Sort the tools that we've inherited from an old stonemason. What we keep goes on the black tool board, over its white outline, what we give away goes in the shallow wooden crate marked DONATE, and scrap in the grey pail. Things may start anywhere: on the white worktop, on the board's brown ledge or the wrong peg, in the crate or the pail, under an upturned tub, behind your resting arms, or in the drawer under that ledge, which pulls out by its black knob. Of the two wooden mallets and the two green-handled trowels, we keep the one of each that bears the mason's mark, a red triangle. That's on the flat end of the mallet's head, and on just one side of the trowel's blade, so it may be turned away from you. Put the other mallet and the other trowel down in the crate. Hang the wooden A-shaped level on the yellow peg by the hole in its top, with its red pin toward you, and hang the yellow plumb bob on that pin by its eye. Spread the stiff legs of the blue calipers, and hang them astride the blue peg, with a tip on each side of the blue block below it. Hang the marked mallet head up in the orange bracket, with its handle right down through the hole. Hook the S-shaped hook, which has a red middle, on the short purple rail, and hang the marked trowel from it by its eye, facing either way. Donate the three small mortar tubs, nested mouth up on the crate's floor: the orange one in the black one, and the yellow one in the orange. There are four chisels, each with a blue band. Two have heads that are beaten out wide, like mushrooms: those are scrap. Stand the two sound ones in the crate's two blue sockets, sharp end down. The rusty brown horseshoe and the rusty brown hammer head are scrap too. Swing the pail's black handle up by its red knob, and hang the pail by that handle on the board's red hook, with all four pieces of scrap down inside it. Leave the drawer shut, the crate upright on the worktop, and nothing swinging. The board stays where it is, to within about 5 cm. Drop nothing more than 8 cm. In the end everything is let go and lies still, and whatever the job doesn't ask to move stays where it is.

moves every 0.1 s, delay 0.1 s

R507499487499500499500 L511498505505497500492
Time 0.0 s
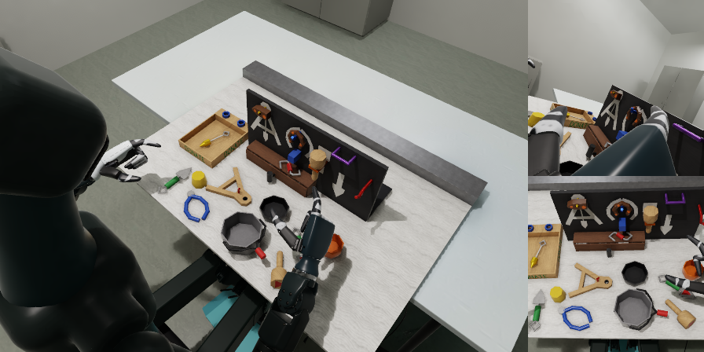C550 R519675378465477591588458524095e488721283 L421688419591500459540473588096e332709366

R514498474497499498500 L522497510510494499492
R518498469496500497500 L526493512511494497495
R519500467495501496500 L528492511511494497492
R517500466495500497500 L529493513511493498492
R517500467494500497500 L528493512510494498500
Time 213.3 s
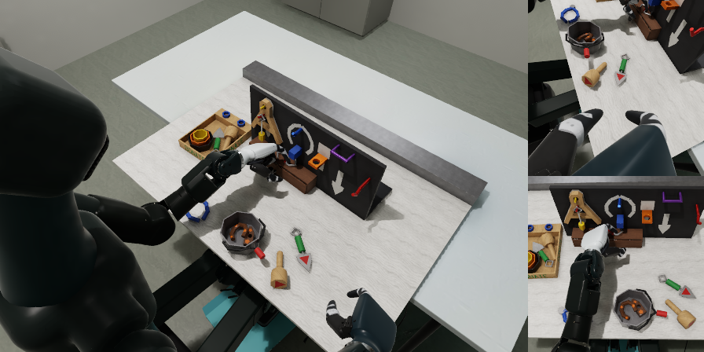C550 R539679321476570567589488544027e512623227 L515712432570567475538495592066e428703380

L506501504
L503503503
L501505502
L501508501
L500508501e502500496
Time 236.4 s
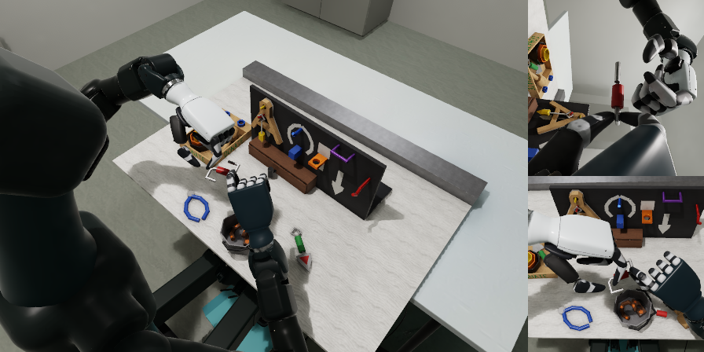C550 R481657384466490593487402485003e514703287 L466650384483581444592493462015e397647434

L502494498
L502494498
L502495499
L501497499
hold
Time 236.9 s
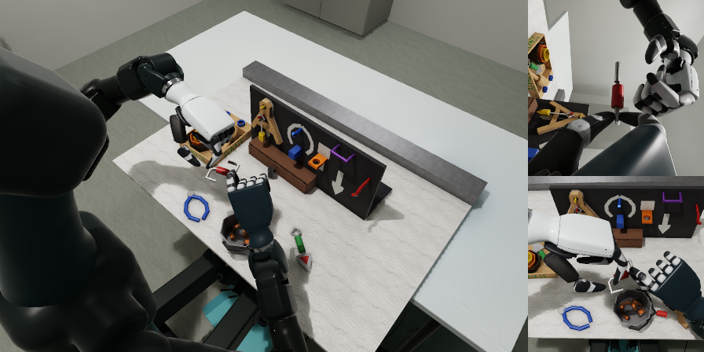C550 R481657384466490593487402485003e514703287 L466649384483581444592493462015e396647434

hold
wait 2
R505501501499503495500 L491506510496496499500
R511503502498506491500 L481511520493491497500
R513503502498507490500 L476516526492489498500
R514501502498507489500 L474519527493488498500
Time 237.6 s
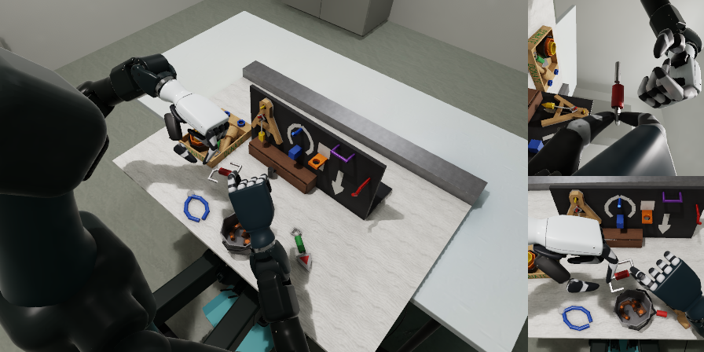C550 R483659385469495595480403488003e515702286 L463650388490578438594487470015e389650435

R516500503498507488500 L474519527493487498500
R515499502499507489500 L475518524495488499500e457528493
R516499502498507489500 L475519525496487499500e458528490
R517501503498508488500 L474519525495486499500
R515500502498507489500 L477519523496487500500
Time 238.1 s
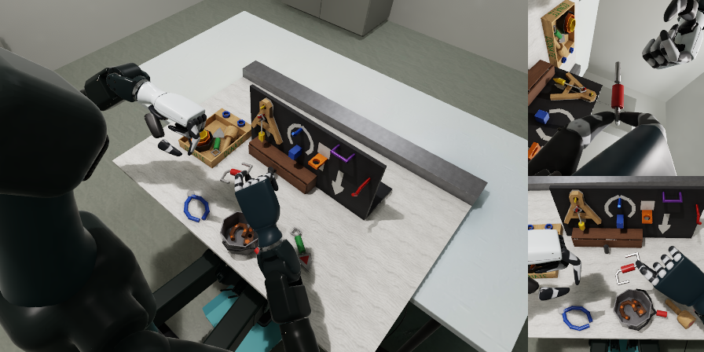C550 R489661386480504598461408495003e520697284 L452656398507571430598480490015e369661433

R515500502498507489500 L476519524497486501500
R516501503497508487500 L474519524498484501500e457515483
R514500502498506489500 L476517521499486502500e465515484
R514500502498506489500 L476517520498486502500
R516502503497508488500 L474518523498485501500
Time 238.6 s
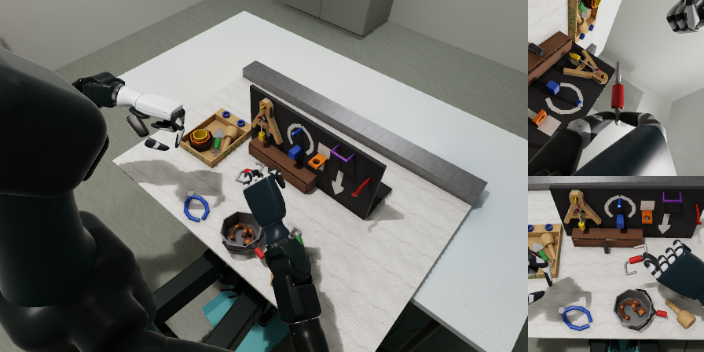C550 R496662388493510599444417505003e524691282 L442661409524568431597479513015e350666426

R513501502498507490500 L478517520499487502500
R514500502498506489500 L477518520499486503500
R515502502497507488500 L474517521500484503500
R514501502497506490500 L477517518500487504500e475505481
R514501502497507490500 L476518518500487504500e477507480
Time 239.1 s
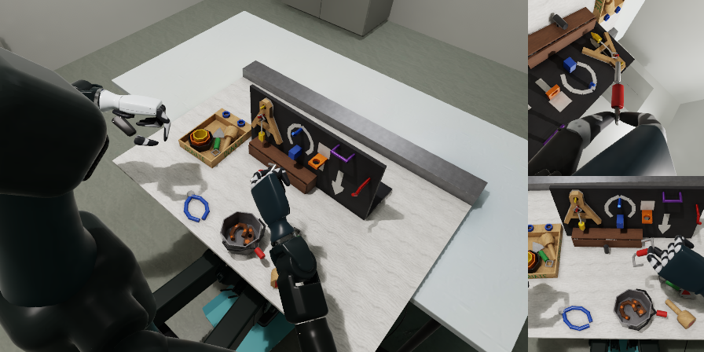C550 R503664389508515599431429516003e527687281 L432667419540567438591480536015e334666418

R517502503497508487500 L475517520500485503500
R513500502498506490500 L479515517499487503500
R515500503498506490500 L477516517499487504500
R518502504497508488500 L474517520500485503500
R515502503497507491500 L478515517500487503500
